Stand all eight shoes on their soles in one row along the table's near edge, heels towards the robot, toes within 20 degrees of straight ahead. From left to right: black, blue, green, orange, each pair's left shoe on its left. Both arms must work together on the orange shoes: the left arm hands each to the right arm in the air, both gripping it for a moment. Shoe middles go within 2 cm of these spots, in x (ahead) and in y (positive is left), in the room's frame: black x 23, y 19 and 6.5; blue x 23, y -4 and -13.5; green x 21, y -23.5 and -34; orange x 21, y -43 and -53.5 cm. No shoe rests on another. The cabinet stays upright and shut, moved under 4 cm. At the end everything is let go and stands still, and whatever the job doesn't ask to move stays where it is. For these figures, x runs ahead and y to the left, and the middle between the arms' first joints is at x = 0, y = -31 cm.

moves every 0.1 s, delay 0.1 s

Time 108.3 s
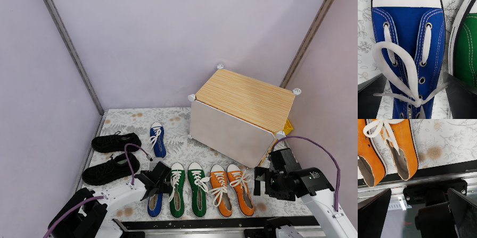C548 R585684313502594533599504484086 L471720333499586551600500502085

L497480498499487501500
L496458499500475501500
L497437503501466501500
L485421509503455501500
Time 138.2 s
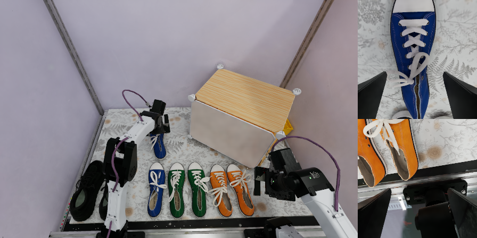C548 R585684313502594533599504484086 L467702403490585553598500518086

L497499503502497502500
hold
hold
hold
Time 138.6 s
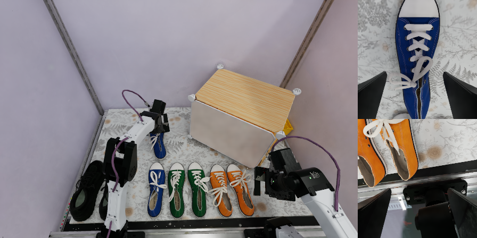C548 R585684313502594533599504484086 L465702404487583554598501522086

L502501499
L502501499
L502500499
hold
hold
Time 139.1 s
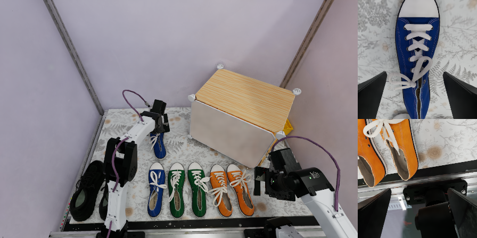C548 R585684313502594533599504484086 L466702404486583554598502522086

hold
L500510497498500499500
L499520495497500498500
L498531494496500497500
L498536496495500497500
L500534499497500497500
L502529503499500497500
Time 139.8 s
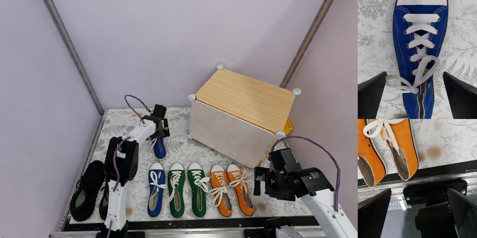C548 R585684313502594533599504484086 L465711401486586550598503522086

L501523503501500497500
L502518504501500496500
L502511503501500497500
L503505502501501498500
